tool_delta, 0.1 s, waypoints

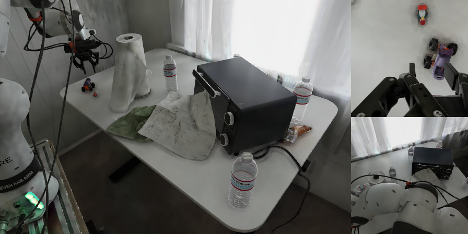R -482 518 1103, 2 100 0, -97 2 -23, 46. Camera 626, -4 61 79, 100 6 0

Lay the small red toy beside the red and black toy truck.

R498501501498500498499
